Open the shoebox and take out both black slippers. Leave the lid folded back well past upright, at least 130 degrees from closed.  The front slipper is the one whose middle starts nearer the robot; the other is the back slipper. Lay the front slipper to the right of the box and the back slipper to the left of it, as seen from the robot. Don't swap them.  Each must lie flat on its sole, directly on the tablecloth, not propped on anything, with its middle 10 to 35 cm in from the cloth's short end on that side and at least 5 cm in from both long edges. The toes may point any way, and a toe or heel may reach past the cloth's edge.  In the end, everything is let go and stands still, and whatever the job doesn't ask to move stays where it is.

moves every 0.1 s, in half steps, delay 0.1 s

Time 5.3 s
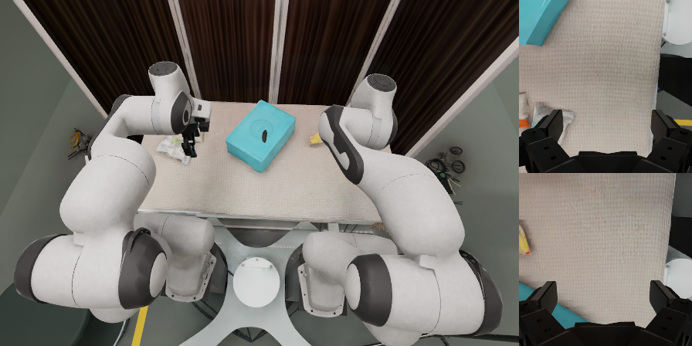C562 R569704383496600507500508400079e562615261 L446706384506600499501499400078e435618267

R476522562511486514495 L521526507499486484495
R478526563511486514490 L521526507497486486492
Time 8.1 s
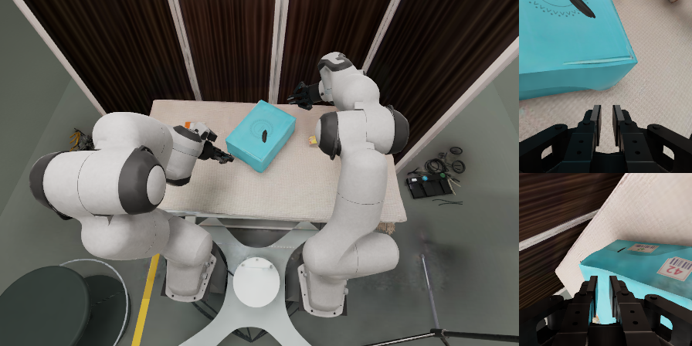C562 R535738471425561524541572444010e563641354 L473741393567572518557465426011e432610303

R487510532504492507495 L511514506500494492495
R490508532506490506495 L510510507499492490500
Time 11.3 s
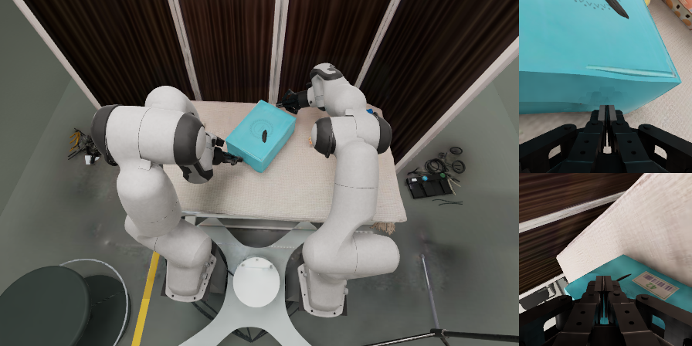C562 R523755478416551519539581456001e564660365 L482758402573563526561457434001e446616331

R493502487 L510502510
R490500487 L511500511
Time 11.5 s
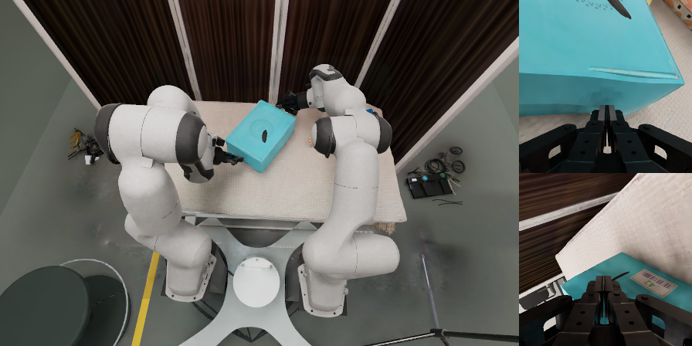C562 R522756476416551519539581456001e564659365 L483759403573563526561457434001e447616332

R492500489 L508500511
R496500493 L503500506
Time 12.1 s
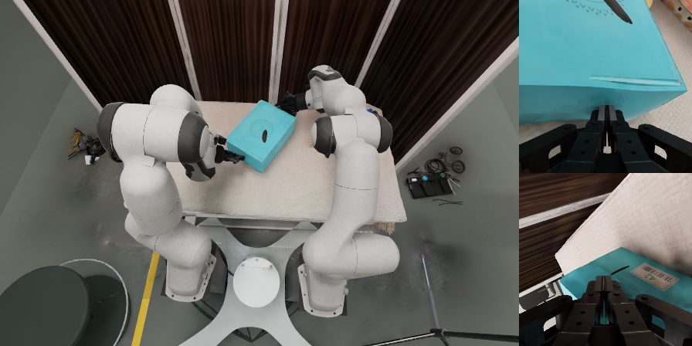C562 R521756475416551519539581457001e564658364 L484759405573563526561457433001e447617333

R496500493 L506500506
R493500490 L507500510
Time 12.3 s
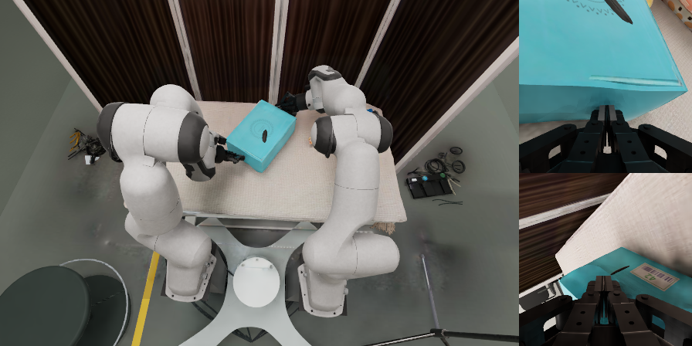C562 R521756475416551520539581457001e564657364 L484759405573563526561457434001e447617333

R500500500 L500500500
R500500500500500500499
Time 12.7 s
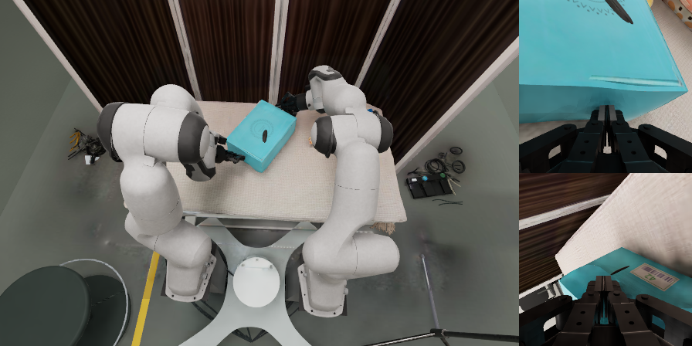C562 R521756475416551520539581457001e564657364 L484759405573563526561456434001e447617333

hold
R499490496 L504486501
R500480492500498503499 L507472502
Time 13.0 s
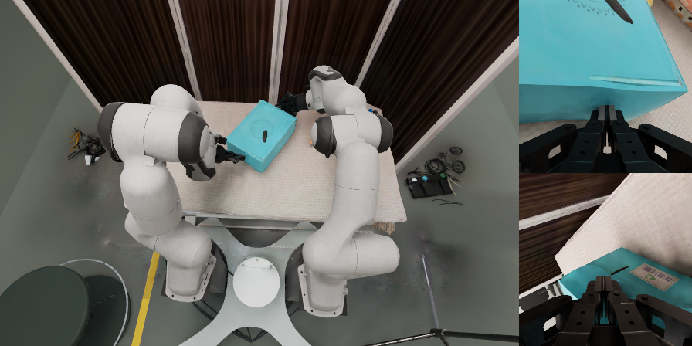C562 R522756475416551520539581457001e564657364 L484759405573563526561456434001e447617333

R500462492500498506499 L507446502501502501499
R500450492501498507499 L503430503
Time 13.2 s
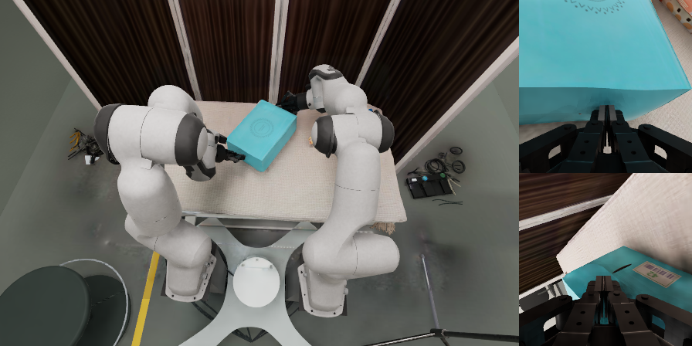C562 R522753475416550520539582457001e564655363 L485756405573563526561457433001e446615330

R494448494503498506499 L496424510501500501499
R489450497503498506499 L490428510501500501499
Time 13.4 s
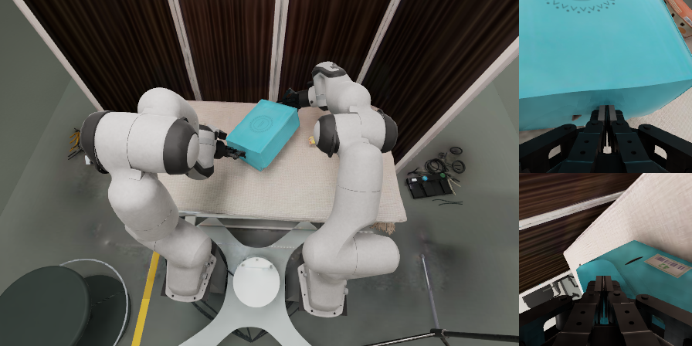C562 R523748475415548521537583458001e565653362 L485749405573564526561458433001e443613323

R482454501501498507499 L480436517501500501499
R479456504501498507499 L476436521501500501499
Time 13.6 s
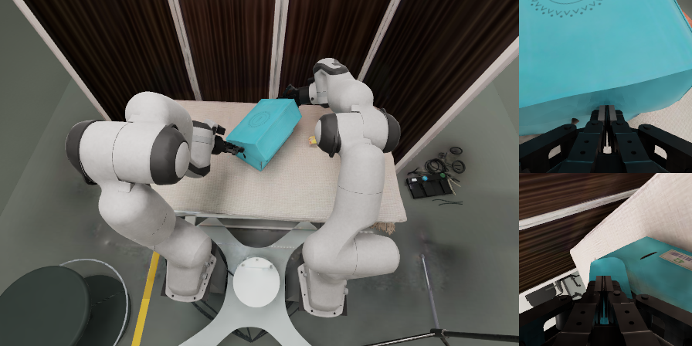C562 R522743475414547521536584459001e565651361 L483742406572564526561459433001e439611317

R473458509503498506499 L468442528501500501499
R469460514503498506499 L466446531503500503499
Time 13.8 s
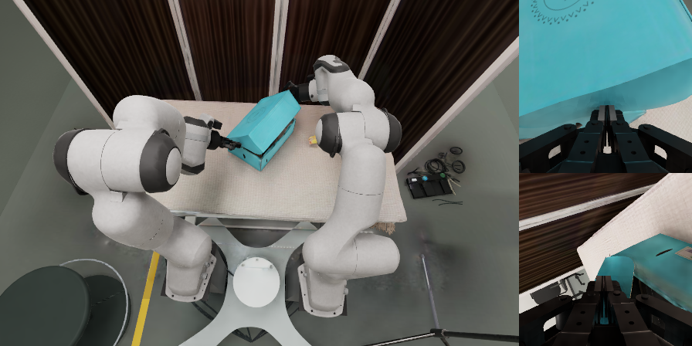C562 R520738476413545522534585460001e565650360 L480736408572564527562460432001e436611312

R464468515503500506499 L458454535
R462470518503498506499 L456460537501500501499
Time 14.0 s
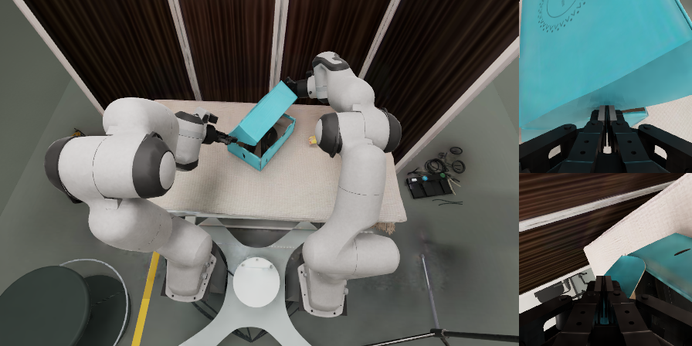C562 R517734478413543523533586461001e564649360 L476732411571565528562461432001e434610309

R456478521503498506499 L451468539
R453482523501498507499 L451476542500500503499
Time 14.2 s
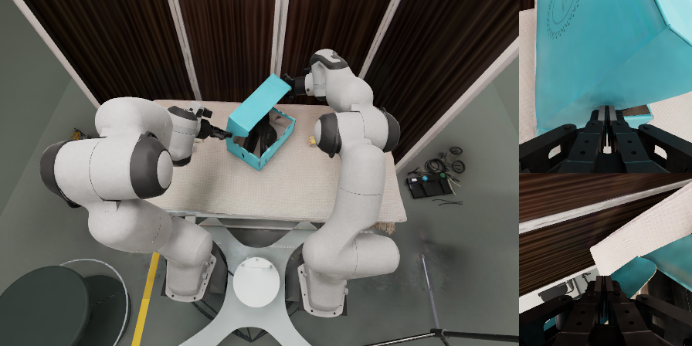C562 R514731480412541523531587463001e564650360 L471728414570565528563462432001e433610309

R454492525501498507499 L451488542
R454496525 L450496543501502501499
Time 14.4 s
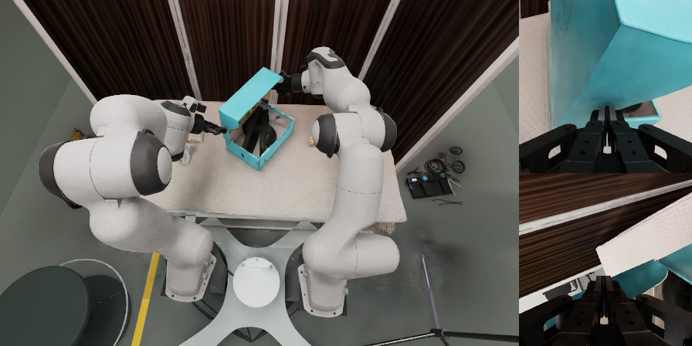C562 R510730483411539524529588464001e563652361 L465726418570566528563463432001e433610310

R453504526501498504499 L450508543
R450508526503498506499 L448516542501500501499
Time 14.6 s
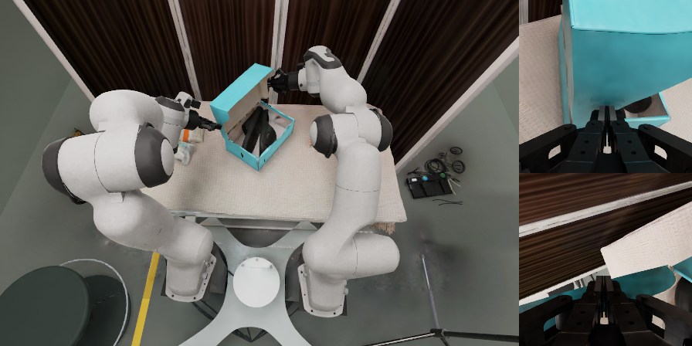C562 R506729486410538524528589464001e562655363 L460726422569566529563463432001e433611314

R453518523503498506499 L453526540501500504499
R457522522503498506499 L457534536
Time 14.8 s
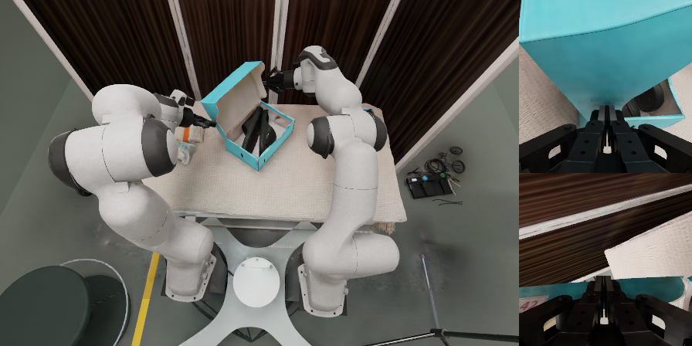C562 R501730489410536524526590465001e560659365 L454728426569566529564464432001e434612319

R460530522 L463542533
R461534521501498504499 L466548531
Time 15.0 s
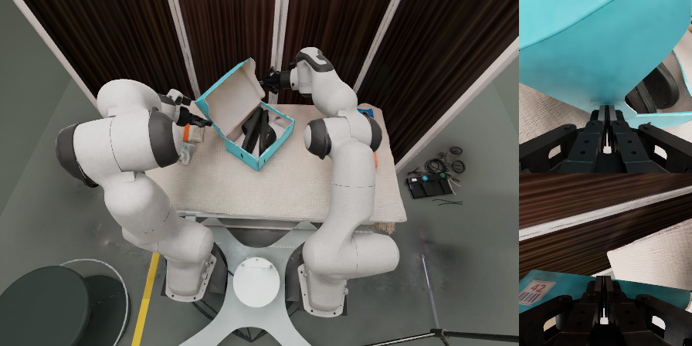C562 R498733491409534525525591466001e559664367 L449732429568567530564465432001e435613324

R466538519 L471552528
R471538517 L477554525
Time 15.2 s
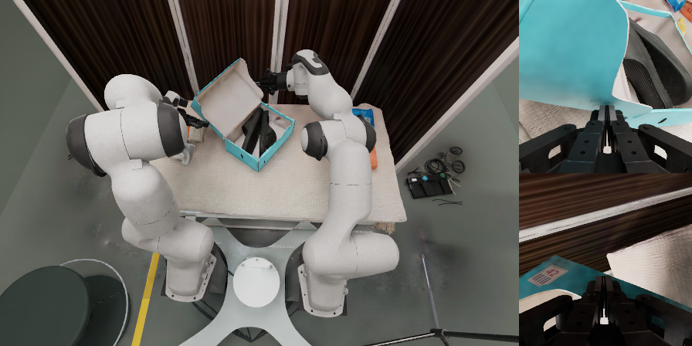C562 R494736493409533524524591467001e558669368 L445737432568567529564465432001e436616331

R476542512 L484558521
R479544510 L488562517
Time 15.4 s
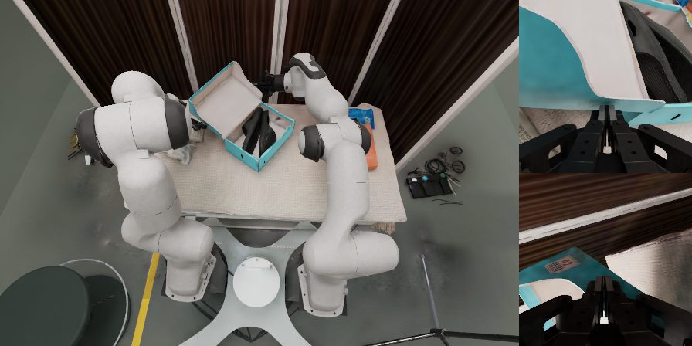C562 R492741495409533525524591467001e557675370 L443743434568567529564465431001e437619338

R486536505 L497550511
R491526503 L503536509
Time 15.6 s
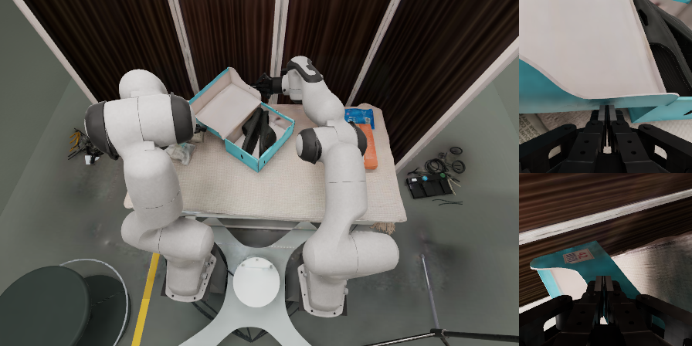C562 R491745496409533525524591467001e556679370 L441750435568567529564465432001e438622343

R499510504 L497512497
R504500507 L490500487
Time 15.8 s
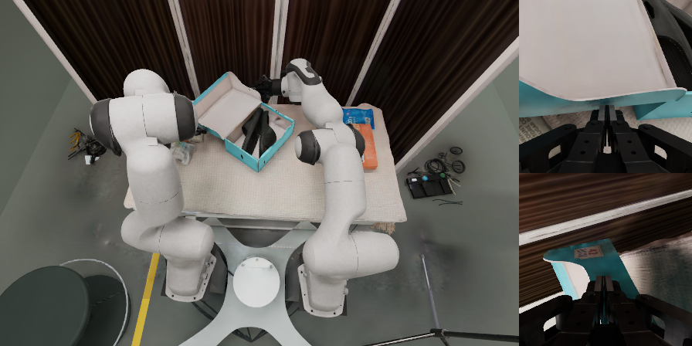C562 R491748496409533524524591467001e556682371 L441753435568567529564465431001e438623346

R524478505 L498470477
R547462499 L508446470
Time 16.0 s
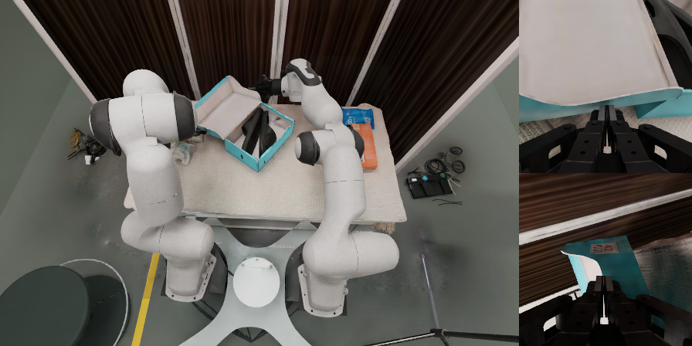C562 R491747497409533524524591467001e556683371 L440753434568567529564465431001e438622345

R568442493 L519418465
R574436490 L519414462
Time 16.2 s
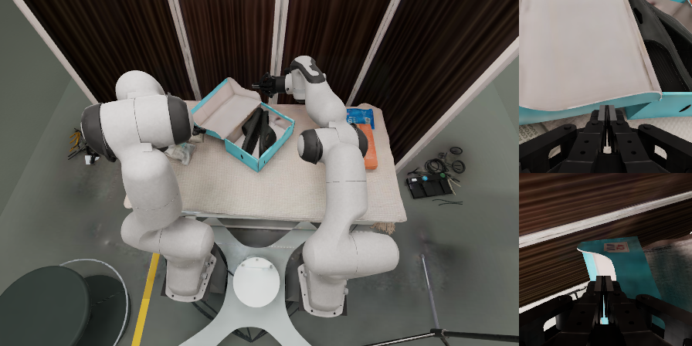C562 R496742497409532524524591467001e558679370 L442746432569566530564465431001e437619339

R565446490 L516424462
R554456492 L513434468
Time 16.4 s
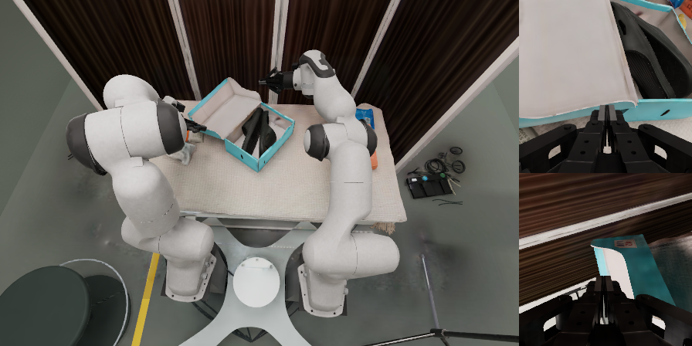C562 R504735496409532524524591467001e562673369 L444737428569566530564465431001e435615329

R527480496 L507468482
R507494499 L503492492
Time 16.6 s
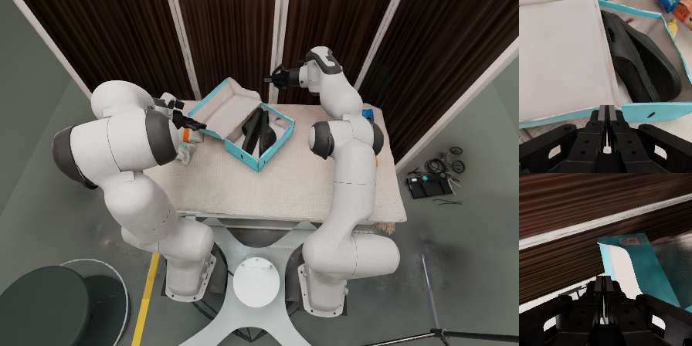C562 R509731495408532524524591467001e564669369 L445731426569566530564465431001e433613322

R496506499 L500508497
R497504500 L501506499
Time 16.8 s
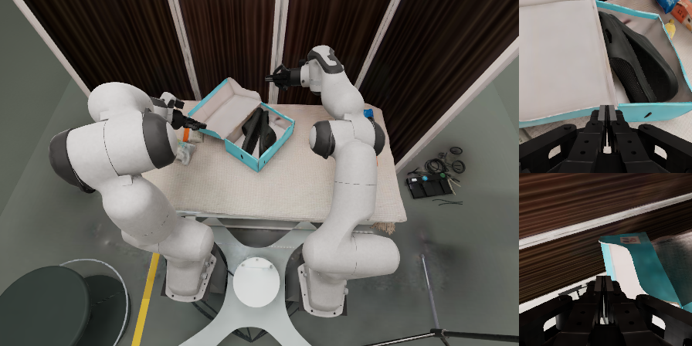C562 R509731495408532524524591467001e564669368 L445731425568567529564465431001e433612321

hold
hold
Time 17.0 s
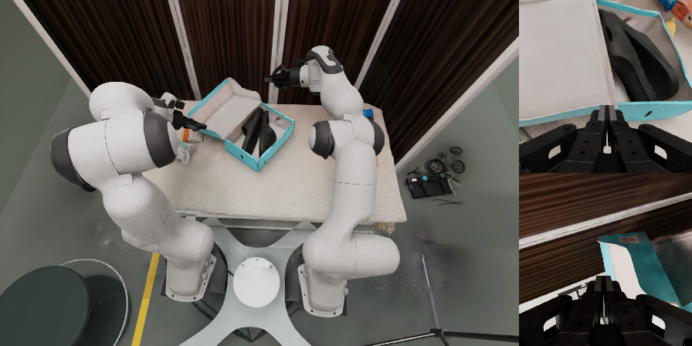C562 R509731495408533524524591467001e564669368 L445731425568567529564465431001e433612321

hold
hold
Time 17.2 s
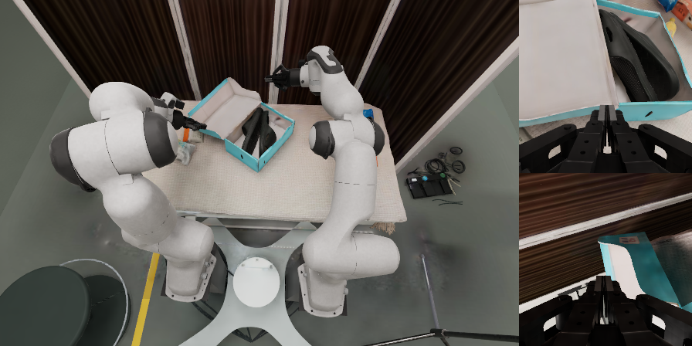C562 R509731495409533524524591467001e564669368 L445731425568567529564465431001e433612321

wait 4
L525502506493496510514
L551506509483492520500
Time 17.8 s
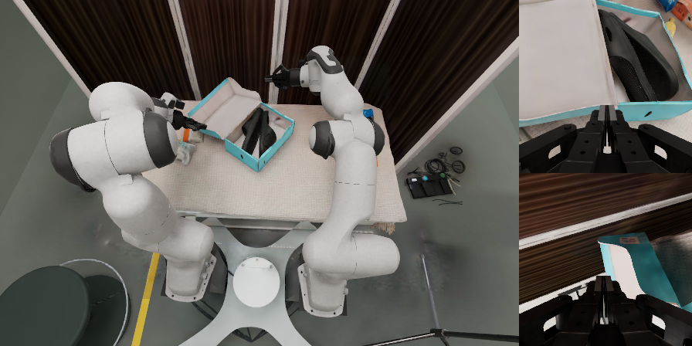C562 R509731495409533524524591467001e564669368 L445731425568568529564465432003e434612321

L573506512477492525508
L568506512477492522500
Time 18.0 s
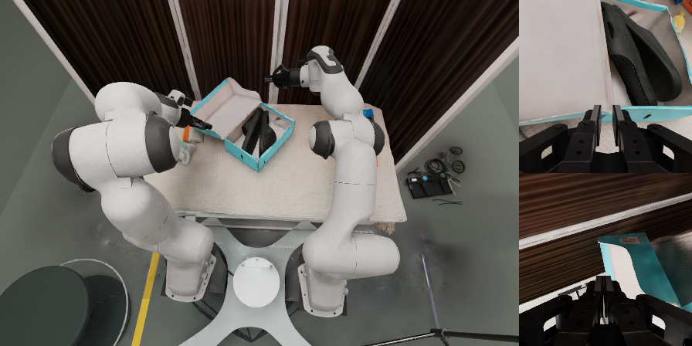C562 R509731495409533524524591467001e564669368 L452731426561575526569465436014e435612320

L555508514477490522504
L558508514477490522507
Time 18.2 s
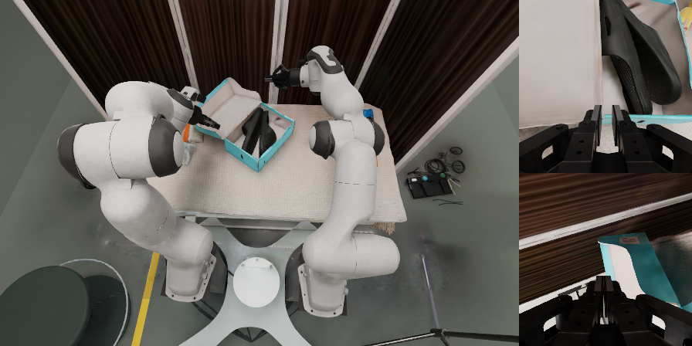C562 R509731495409533524524591467001e564669368 L459732427555581522574466442013e437612320

L566512514476492524511
L562514515476492524505
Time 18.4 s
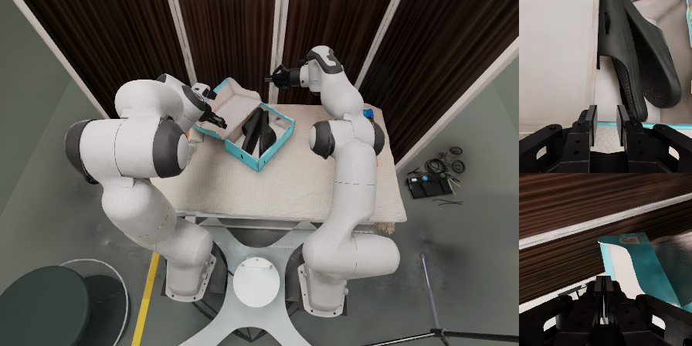C562 R509731495409533524524591467001e564669368 L466733428548586516578467447020e440612321

L555518516476490524512
L558522514477490522507
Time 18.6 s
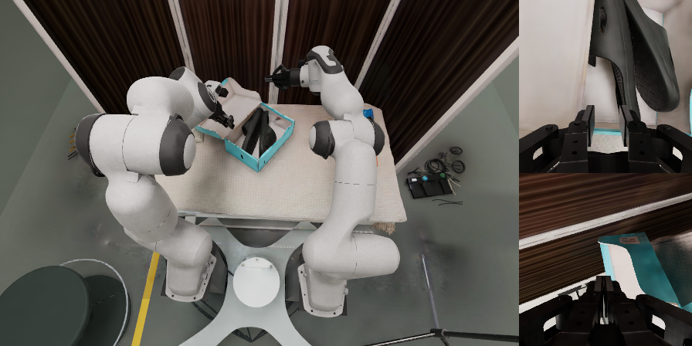C562 R509731495409533524524591467001e564669368 L472734429540591510582469452025e443613324

L532516508486494514506
L528518509489496511506
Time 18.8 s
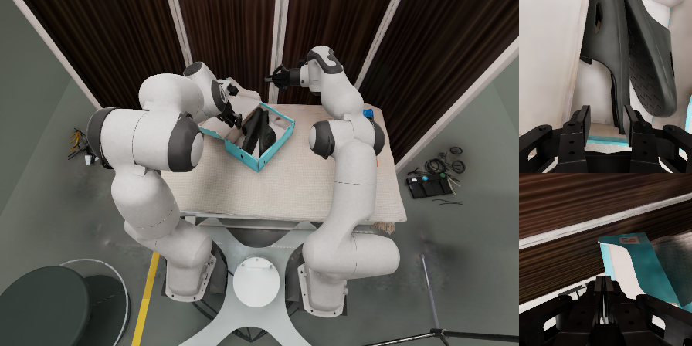C562 R509731495409533524524591467001e564669368 L478736430533594505586472457031e446615328

L523518506486494511506
L532522508484496515500
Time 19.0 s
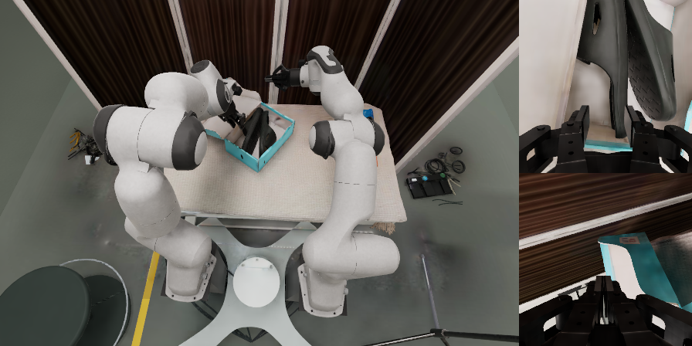C562 R509731495409533524524591467001e564669368 L480738430530595502588473460035e448616330

L525514509491498508500
L513512504493498507507
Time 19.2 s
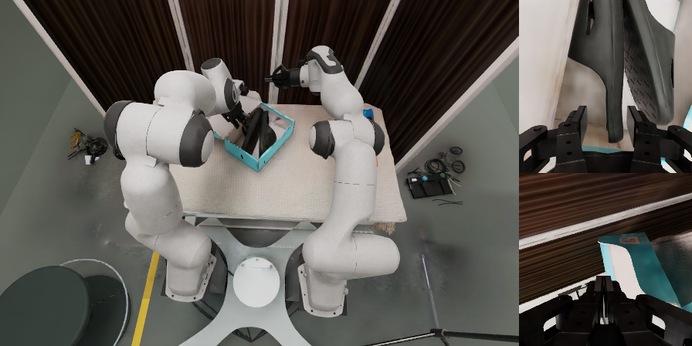C562 R509731495409533524524591467001e564669368 L483739431526597498589475462037e450617333

L507510502493496507507
L515512504493498507500
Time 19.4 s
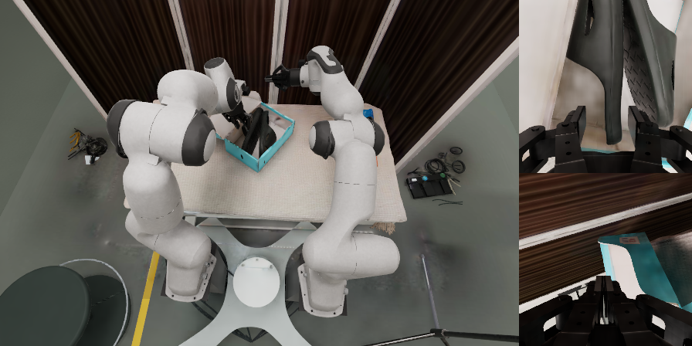C562 R509731495409533524524591467001e564669368 L484741431524597496590477464042e451618334

L517512506494498506500
L508510503494498506500
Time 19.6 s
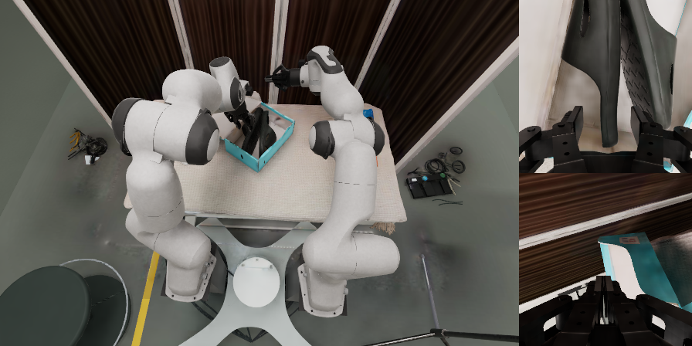C562 R509731495409533524524591467001e564669368 L487742432522597494591478465044e453619336

L510508504494498506500
L513508504493498504500
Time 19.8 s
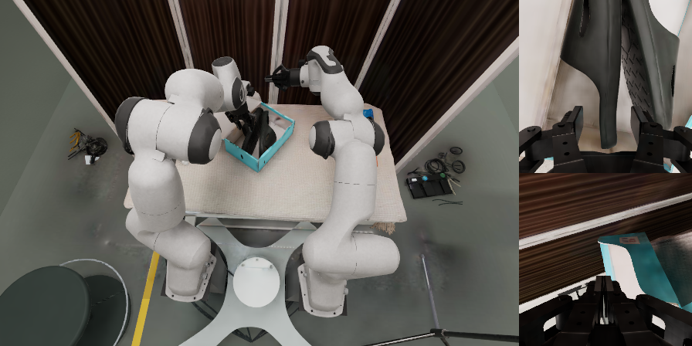C562 R509731495409533524524591467001e564669368 L487742432520598493592479466044e454620337

L510510504494498506500
L503506503
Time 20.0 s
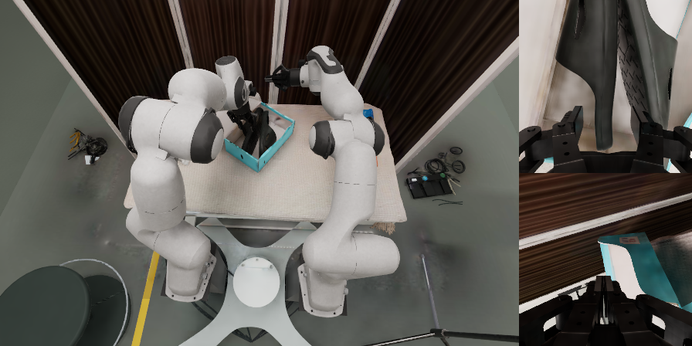C562 R509731495409533524524591467001e564669368 L489743432519598491592479467044e455620338

hold
hold
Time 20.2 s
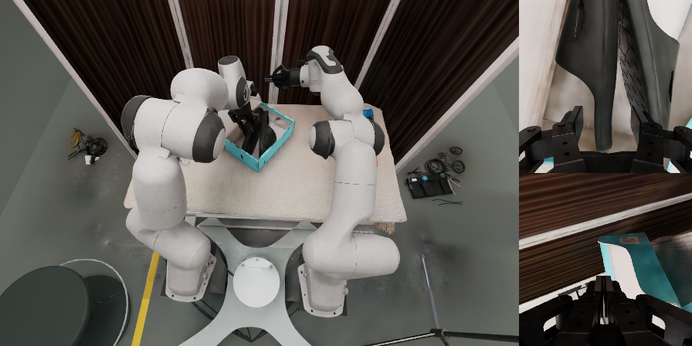C562 R509731495409533524524591467001e564669368 L489744432518598491593480468044e455621339

hold
hold
hold
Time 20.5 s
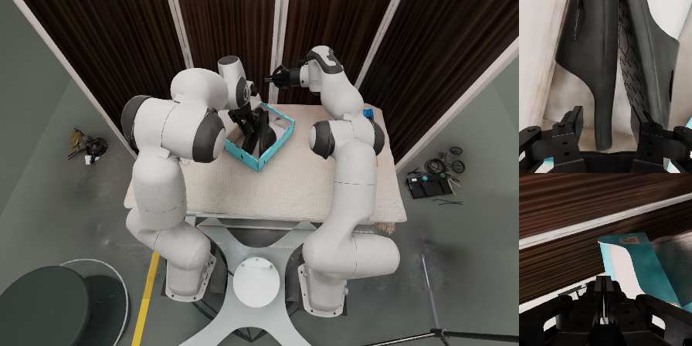C562 R509731495409533524524591467001e564669368 L489744432517598490593480468044e455621339

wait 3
L502520484501502504500
L500540469503504511500
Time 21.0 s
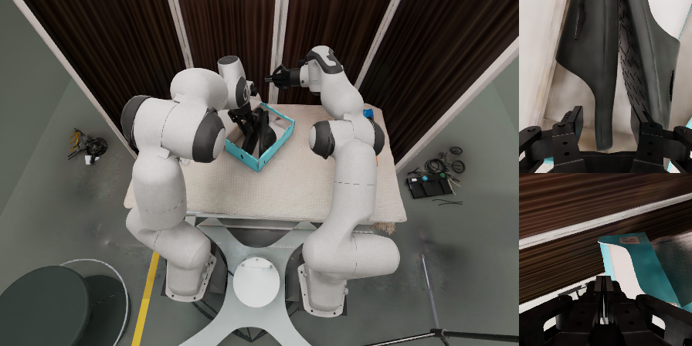C562 R509731495409533524524591467001e564669368 L489744432517598490593481467044e455621339

L505560473503502509500
L509562489
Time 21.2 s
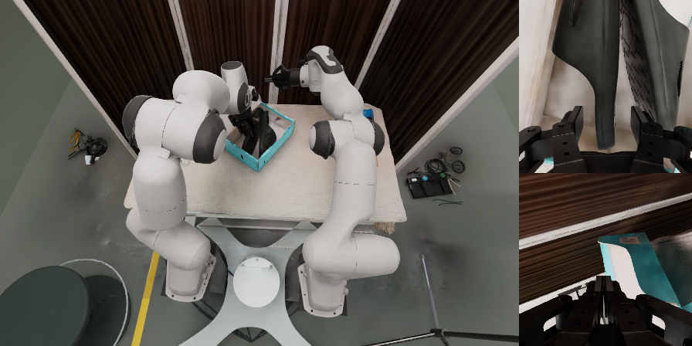C562 R509731495409533524524591467001e564669368 L489747429514599490593484466044e456621339

L506560503
L507558499
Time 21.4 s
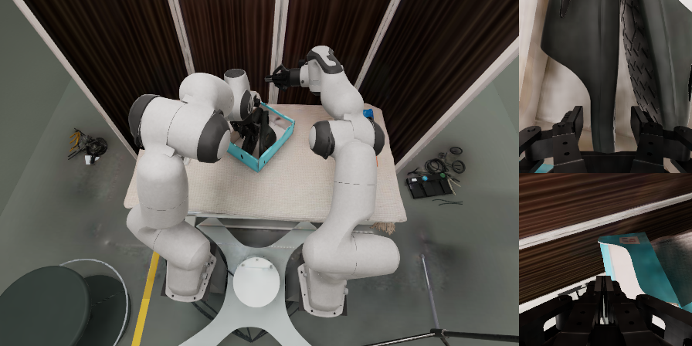C562 R509731495409533524524591467001e564669368 L490755428512599490593485466044e458623341

L509536497
L504518499
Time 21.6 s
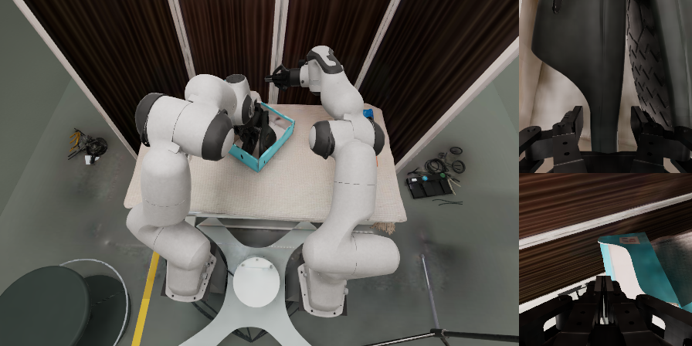C562 R509731495409533524524591467001e564669368 L491760427512599490593485466044e460625344

L499500501501500499460
L500500500501500499460
